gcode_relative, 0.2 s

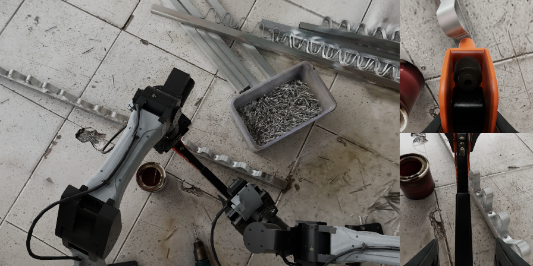R 161 -35 132, 68 49 -54, 60 -80 3, 47. L 313 84 95, -6 -3 -100, 61 -79 -1, 30. Camera 109 42 1049, 21 -3 -98, -15 -99 0

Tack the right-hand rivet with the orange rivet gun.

T1 G91 G1 X5.5 Y4.9 Z-10.6 A0.2 B-0.1 C0.0 S45.8
T2 G91 G1 X0.0 Y0.0 Z0.0 A0.0 B0.0 C0.0 S0.0
